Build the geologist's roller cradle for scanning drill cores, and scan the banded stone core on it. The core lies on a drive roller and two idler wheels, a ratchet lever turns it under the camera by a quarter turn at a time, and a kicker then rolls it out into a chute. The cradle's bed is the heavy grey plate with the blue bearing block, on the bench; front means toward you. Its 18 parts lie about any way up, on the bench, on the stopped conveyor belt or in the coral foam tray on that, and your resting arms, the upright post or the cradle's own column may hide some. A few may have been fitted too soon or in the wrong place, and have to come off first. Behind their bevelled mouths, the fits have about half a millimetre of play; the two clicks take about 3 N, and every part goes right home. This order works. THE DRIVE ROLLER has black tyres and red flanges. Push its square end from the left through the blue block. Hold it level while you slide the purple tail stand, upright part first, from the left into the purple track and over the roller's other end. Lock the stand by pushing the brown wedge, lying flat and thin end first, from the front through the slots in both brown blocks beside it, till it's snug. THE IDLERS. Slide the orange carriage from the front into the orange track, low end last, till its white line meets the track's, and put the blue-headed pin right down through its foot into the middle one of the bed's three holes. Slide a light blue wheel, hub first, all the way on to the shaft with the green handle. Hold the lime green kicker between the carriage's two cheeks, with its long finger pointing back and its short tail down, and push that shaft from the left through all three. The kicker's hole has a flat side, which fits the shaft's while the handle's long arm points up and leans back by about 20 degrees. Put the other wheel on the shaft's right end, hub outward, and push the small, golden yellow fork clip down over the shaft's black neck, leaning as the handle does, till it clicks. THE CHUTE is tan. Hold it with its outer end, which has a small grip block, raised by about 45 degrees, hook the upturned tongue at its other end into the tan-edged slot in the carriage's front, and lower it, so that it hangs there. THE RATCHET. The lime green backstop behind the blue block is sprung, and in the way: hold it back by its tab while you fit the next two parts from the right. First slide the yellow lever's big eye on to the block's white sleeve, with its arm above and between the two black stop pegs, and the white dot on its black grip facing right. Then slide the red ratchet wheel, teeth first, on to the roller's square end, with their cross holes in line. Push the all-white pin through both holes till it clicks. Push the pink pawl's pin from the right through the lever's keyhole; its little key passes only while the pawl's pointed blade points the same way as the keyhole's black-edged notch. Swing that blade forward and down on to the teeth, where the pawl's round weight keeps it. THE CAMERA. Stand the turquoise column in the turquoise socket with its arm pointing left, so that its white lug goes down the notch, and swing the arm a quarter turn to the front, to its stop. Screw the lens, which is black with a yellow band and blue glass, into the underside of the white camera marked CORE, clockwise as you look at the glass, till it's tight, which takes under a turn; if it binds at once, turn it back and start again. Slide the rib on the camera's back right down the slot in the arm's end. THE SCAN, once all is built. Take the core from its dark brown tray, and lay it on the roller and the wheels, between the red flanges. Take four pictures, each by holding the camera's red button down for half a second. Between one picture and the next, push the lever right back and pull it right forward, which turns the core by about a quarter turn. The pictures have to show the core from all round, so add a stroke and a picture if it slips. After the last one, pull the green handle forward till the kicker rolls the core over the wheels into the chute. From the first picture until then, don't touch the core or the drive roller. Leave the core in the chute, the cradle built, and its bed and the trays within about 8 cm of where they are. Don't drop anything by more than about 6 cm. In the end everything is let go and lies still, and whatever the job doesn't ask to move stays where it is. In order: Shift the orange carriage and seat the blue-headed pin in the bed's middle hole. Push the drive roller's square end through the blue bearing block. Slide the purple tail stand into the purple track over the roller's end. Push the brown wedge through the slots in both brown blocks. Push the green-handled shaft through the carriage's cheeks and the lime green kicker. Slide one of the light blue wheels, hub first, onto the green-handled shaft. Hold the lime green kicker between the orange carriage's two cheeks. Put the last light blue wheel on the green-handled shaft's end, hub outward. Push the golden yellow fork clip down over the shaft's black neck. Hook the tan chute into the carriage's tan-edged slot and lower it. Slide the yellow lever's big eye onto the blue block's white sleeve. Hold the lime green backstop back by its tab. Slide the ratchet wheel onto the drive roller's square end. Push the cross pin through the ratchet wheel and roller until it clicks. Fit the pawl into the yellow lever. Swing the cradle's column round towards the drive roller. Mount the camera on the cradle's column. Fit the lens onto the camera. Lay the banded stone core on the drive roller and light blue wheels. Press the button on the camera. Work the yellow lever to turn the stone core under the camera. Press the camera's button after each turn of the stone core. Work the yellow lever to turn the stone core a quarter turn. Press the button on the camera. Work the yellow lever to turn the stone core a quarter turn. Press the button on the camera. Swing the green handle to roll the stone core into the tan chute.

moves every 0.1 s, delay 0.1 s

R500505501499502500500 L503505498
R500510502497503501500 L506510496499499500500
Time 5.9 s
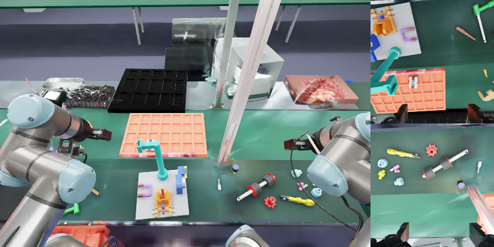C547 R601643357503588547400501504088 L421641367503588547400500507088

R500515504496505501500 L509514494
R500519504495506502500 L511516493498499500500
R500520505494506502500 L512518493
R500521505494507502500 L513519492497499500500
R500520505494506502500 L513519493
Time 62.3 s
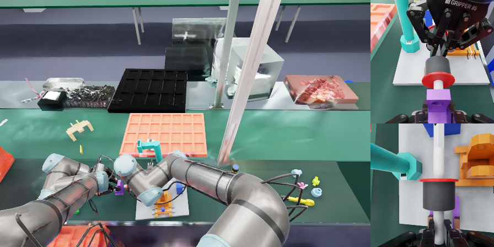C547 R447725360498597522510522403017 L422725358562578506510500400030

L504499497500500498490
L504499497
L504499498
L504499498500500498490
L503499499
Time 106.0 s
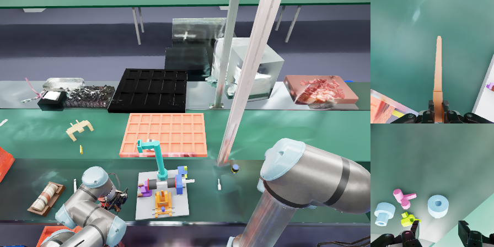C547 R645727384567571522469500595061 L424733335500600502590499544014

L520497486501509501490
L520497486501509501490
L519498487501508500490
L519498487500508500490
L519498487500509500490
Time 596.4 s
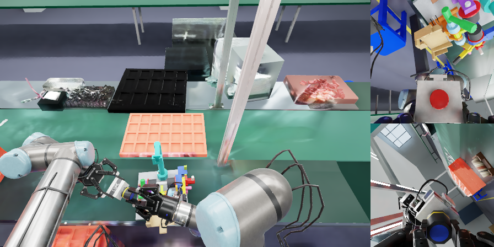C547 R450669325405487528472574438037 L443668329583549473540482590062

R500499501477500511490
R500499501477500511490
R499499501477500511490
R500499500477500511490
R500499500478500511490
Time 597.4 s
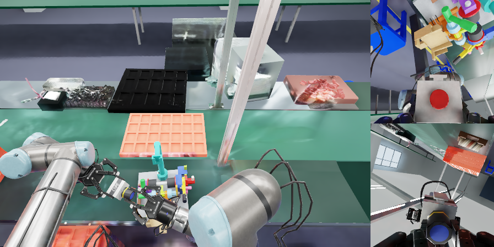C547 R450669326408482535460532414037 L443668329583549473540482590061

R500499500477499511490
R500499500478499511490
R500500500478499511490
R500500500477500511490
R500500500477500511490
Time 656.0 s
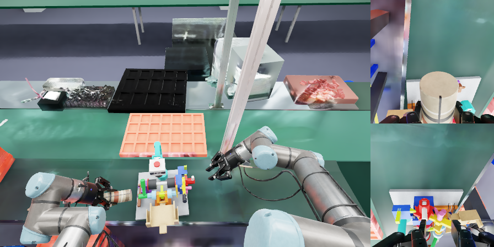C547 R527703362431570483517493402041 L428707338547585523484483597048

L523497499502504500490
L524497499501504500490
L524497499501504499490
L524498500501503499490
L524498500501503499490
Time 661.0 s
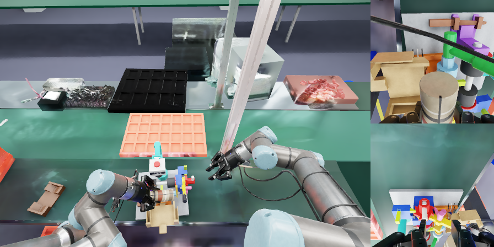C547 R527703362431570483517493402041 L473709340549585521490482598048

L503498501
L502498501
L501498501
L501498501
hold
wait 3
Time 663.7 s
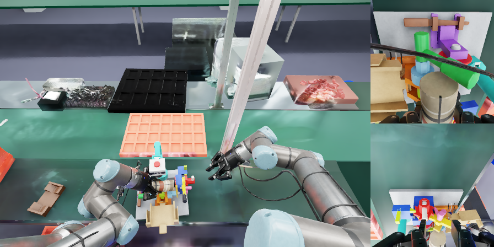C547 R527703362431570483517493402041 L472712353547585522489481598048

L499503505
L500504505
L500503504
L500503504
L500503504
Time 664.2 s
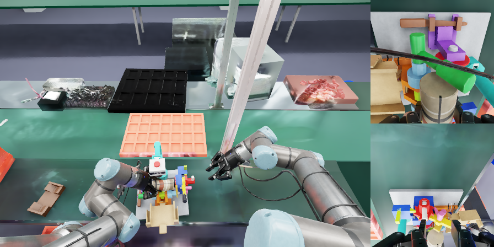C547 R527703362431570483517493402041 L472713354547585522489481598048

L500503503
L500503503
L500503503
L500503503
L500503502
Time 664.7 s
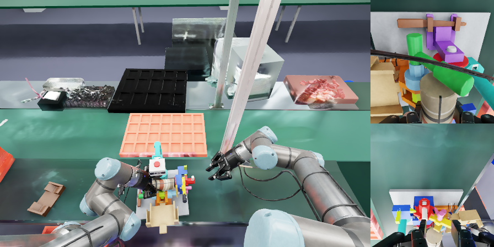C547 R527703362431570483517493402041 L472714355547585522489481598048

L500503502
L500503501
L500504501
L500504500
L499504500
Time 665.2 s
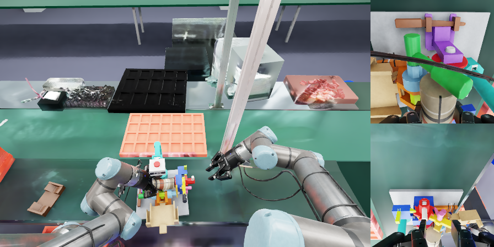C547 R527703362431570483517493402041 L472714356548585522489481598048

L499505500
L499504500
L499503499
L499503499
L499502499
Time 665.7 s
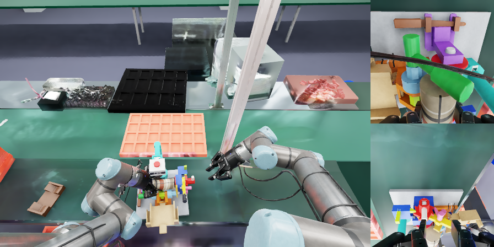C547 R527703362431570483517493402041 L472715356548585522489481598048

L499502499
hold
hold
hold
hold
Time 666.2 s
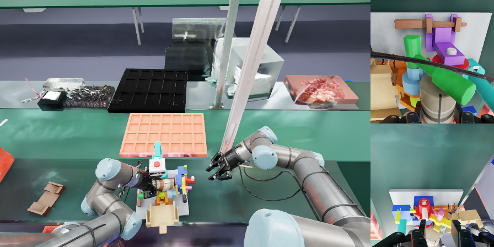C547 R527703362431570483517493402041 L472715356548585522489481598048

hold
L500500500500500501514
L501499501500500501507
L500499501500500501507
L500499501500500501507
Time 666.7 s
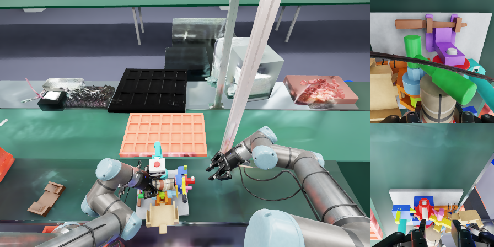C547 R527703362431570483517493402041 L472716356547586522489481598054

L501498501
L502497501
L502497501
L502498500
L501498500
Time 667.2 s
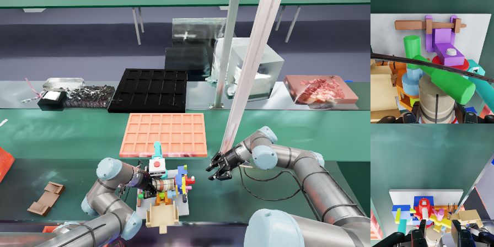C547 R527703362431570483517493402041 L472715356546586522489481598055

hold
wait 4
R498500498501500501500 L497496498
R496501496503499502500 L494491496
R494501494505498503500 L492486494
R493502493507497504500 L491483494
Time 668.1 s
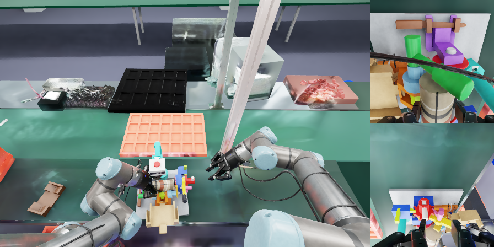C547 R526703362430570484518495402041 L471714355547586522489481598055

R493502492508497504500 L491483491
R492502491508497504500 L492484488
R492502491509497504500 L493484485
R492502491508497504500 L494486484
R493502491508497504500 L494487482
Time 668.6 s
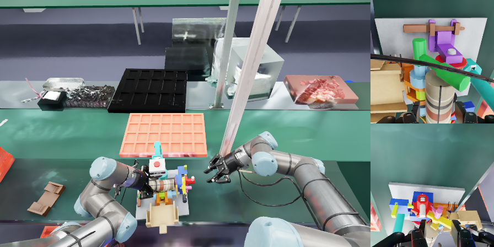C547 R524703359428568487522504402041 L469708351547586522489481598055

R493502491508496504500 L495489480
R492502491508496504500 L495490479
R492502491508496504500 L496490479
R493502492508497504489 L494488482500500501460
R493502492508497504489 L493485486499500502460
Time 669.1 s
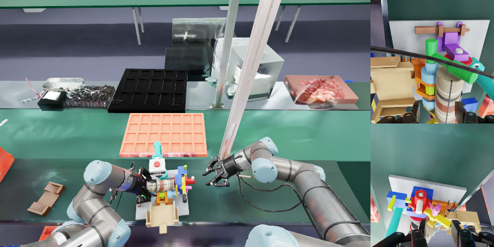C547 R522704356425566489525512404041 L468705346547586522489481598055

R494502493507498504489 L492483489499500503460
R494502493507498503490 L491480492498500503490
R494502493507498503500 L491479493498500503460
R495502495505498502500 L492482494499500503475
R496502495505498502500 L492482498499500503485
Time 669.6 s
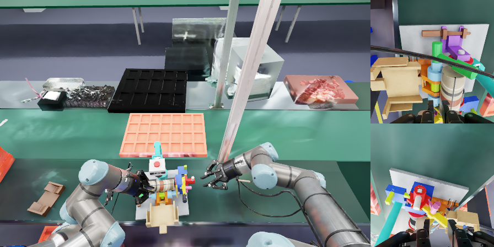C547 R520705354423563492526520406030 L466700343544587520490483598015

R496501495505498502500 L492482501499500504485
R496501495505499502500 L491480503498500504500
R496501495505499502500 L490479505498500505500
R496501495505499502500 L490478506498500505500
R496501495505498502500 L490479506498500505500
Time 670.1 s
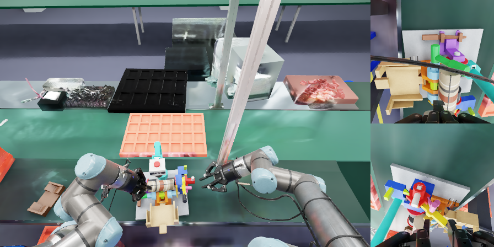C547 R519705353422562494527525407030 L463694343541589519490484598001

R496501495505498502500 L490479507498500505500
R497501496504498502500 L492483505498500504500
R497501496504499502500 L492483506498500504500
R496501496504499502500 L492482506498500504500
R496501496504499502500 L492481507498500505500
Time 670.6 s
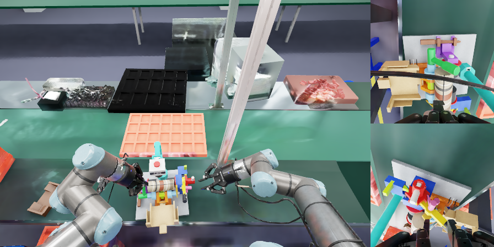C547 R517705351421560495529531409030 L460687345537592516491486599001

R496501496504499502500 L492480508497500505500
R496502496504499502500 L491479508497501505500
R496502496504499502500 L491479509497501505500
R496502495505499502500 L491479509497501505500
R496501496504499502500 L492481507497500504500
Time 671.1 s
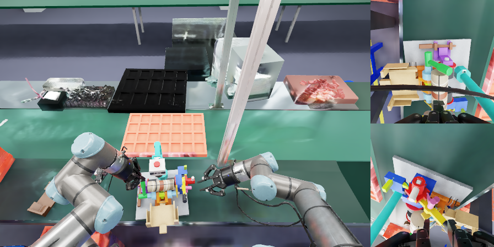C547 R516706350419559497529535411030 L458681347532594513492489599001

R496501496504499502500 L494481508497500504500
R496501496504498502500 L495481508496500504500
R496501495505498501500 L497480509495501504500
R496501495505498501500 L497479509494501504500
R496501495505499502500 L498478510494501504500
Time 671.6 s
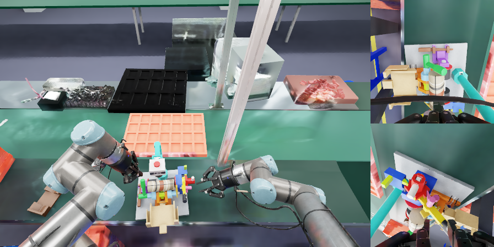C547 R515706349418558498530539413030 L456676349529595510493492599001

R496501495505499502500 L498478510494501504500
R496501495505499502500 L498478510494501504500
R497501496504499502500 L499482508495501503500
R497501496504499501500 L503483507495501503500
R497501496504499501500 L507484506496501504500
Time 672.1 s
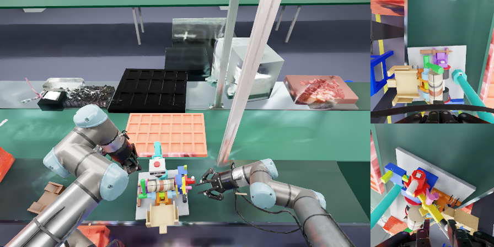C547 R514706347417556500530544415030 L456669352525597503494498600001

R496501496505499502500 L511484506496500505500
R496501495505499502500 L514484505496500506500
R496502495505499502500 L516484505496500506500
R496502495505498502500 L517483505496500506500
R496502495505498502500 L517483505496500506500
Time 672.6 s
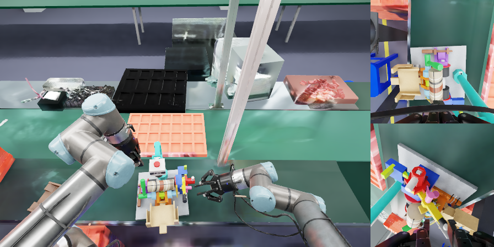C547 R513707346416554501530548418030 L459664353521598499494502600001

R497501496504499501500 L513487504496500505500
R496501496504499501500 L514489503498500506500
R496501496504499501500 L515491502499499507500
R496501496504499502500 L516492501501499507500
R496501496504499502500 L517493500501499507500
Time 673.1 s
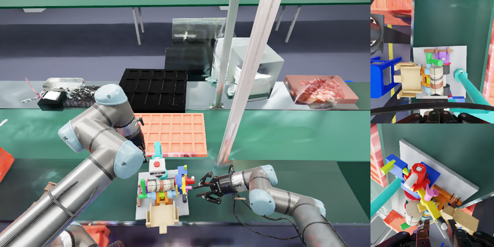C547 R512707344415553502531552420030 L464661354515599496493505600001

R496501496504499502500 L516493499502499507500
R497501496504499501500 L515494499502499507500
R497501497504499501500 L514494499502499506500
R498501497504499501500 L512495500501499506500
R498501497503499501500 L511496500501499505500
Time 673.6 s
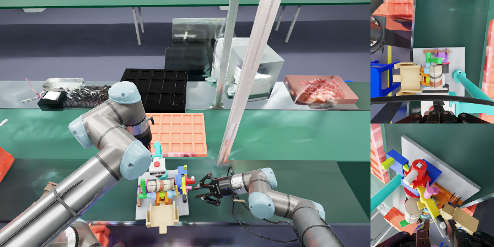C547 R511707343414551503531556423030 L469658354507600498492503600001

R498501497503500501500 L510496500501499504500
R498500498 L508497500501499503500
R498500498502500501500 L507500500501499503500
R498500498503500501500 L505502500
R498501498503499501500 L505504500
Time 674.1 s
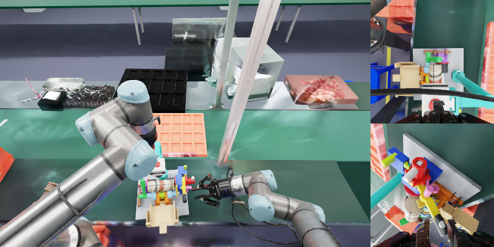C547 R510708342414551504530558424030 L471658354504600499491501600001

R498501497503499501500 L504505500
R498501497 L504505500500500502500
R498501497503499501500 L503506500
R498501498 L503506500
R498500498 L503505500
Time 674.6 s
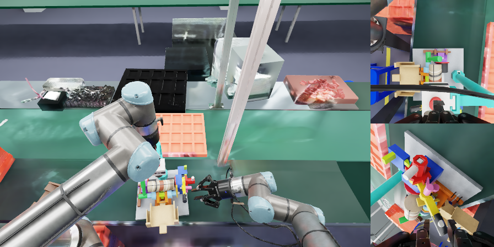C547 R509708341413549505530561427030 L472659354503600499490501600001

R498500498 L502505500500500502500
R498500498502500501500 L503505501
R498500498 L502505501
R498501498 L502505500
R499501498502500501500 L502505500
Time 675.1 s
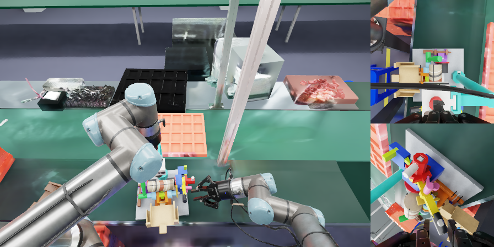C547 R509708341413549505530562428030 L473660354501600499490501600001

R499501498 L503505500501500501500
R499501498503500501500 L503505500
R499500498 L503505500
R499500499 L502504500
L501503501
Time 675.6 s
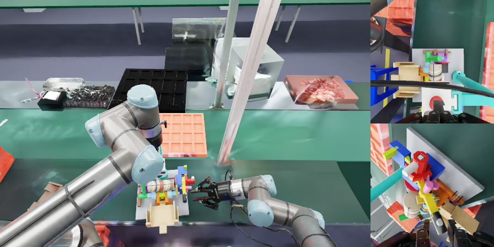C547 R509708340412548506530564429030 L473661354501600500490500600001

hold
hold
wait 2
R496502500 L500504500
R492504501 L500507500
R492505500 L500506500
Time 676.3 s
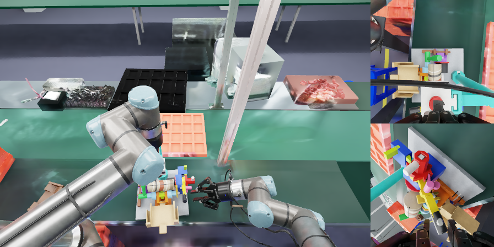C547 R508708340412548507529565429030 L473662354500600500490500600001

R490506500 L500507500
R489506500 L500507500
R489506500 L500507500
R489506500 L500507499
R490506500 L500507499
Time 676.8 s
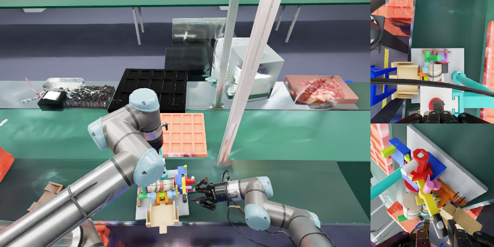C547 R505710341412548507529565429030 L474664354500600500490500600001

R490505500 L499506499
R491505500 L499505499
R492504500 L499504499
R492504500 L499503500
R493504500 L499502499
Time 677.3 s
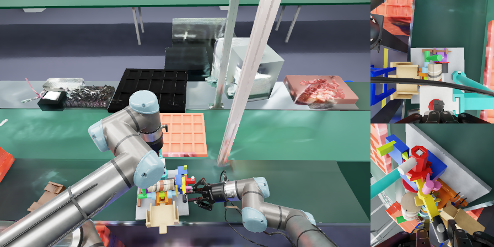C547 R503711341412548507529565429030 L474666354501600500490500600000

R493504500 L499502500
R494503500 L499502499
R494503500 L499502499
R495502500 L499502499
R496502500 L499502499
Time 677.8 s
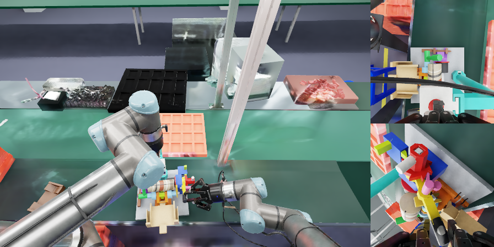C547 R501712341412548507529565429030 L474666354501600500490500600000

R496502500 L499502499
R496503500 L499502499
R496503500 L499502500
R496503500 L499502500
R496503500 L499502500
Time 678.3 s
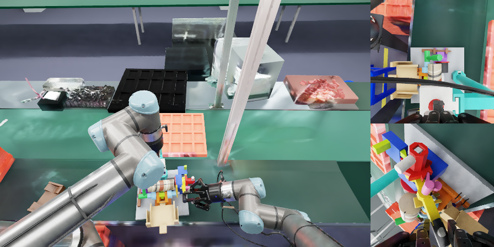C547 R500713341412548507529565429030 L474666354501600500490500600000

R496502499 L499502499
R495502499 L499502499
R495502499 L499502499
R496502500 L499502499
R497502500 L499502500
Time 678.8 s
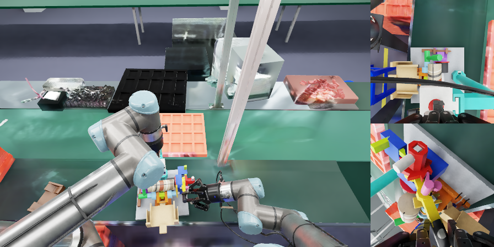C547 R499713341412548507529565429030 L474666354501600500490500600000

R498501500 L499502500
L499502500
L499502499
L499502499
L499502499
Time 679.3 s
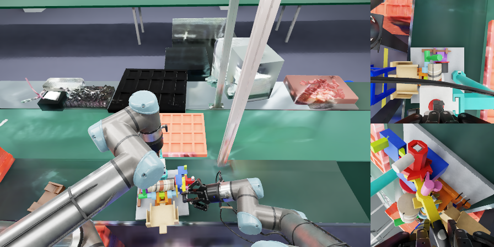C547 R498713341412548507529564428030 L474666354501600500490500600000

L499502499
L499502500
L499502500
L499502500
L499502499
L499502499
L499502499
R500495503496502500500 L499497499
R500490506493505501500 L499493500
R500485509489508501500 L499488500
R500484509489508501500 L500486500
R499483511488509502500 L500488500
R499482513487509502500 L500492500
R499482515487510502500 L500495500
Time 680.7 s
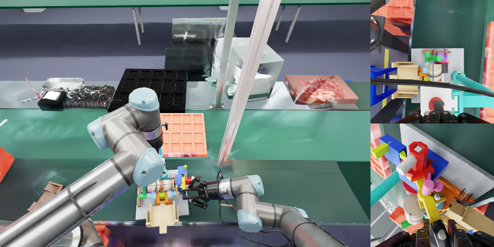C547 R498710343413548508523556420030 L474663354500600500490500600001

R499482515487510502500 L500497500
R499483516486510503500
R499483517486511503500
R498483519486511503500
R498485518486510503500
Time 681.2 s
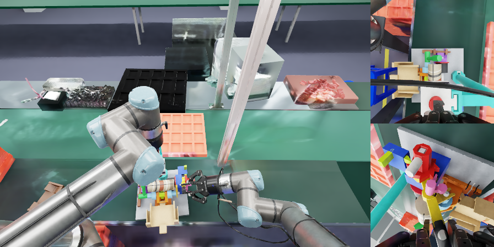C547 R498704349413548511512542410030 L474662354500600500490500600001

R498486520486510503500
R498487521486510503500
R499488522486511503500
R499489521486510503500
R499491521486511503500
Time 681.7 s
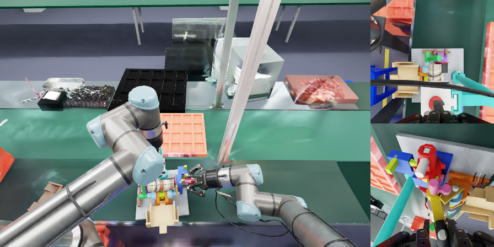C547 R497701355413547513501528404030 L474662354500600500490500600001

R498492522486511503500
R498493523486511504500
R498494522486510503500
R498496523486510504500
R498497523486510504500
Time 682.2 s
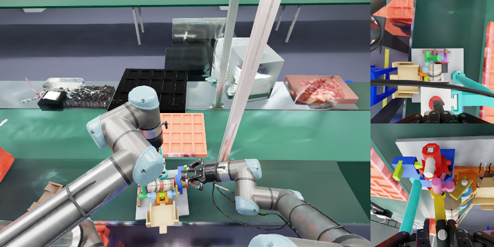C547 R496699361413547515490513401030 L474662354500600500490500600001

R499498524486510504500
R499499523486510504500
R499500523486510504500
R498502523486510504500
R498503524486511504500
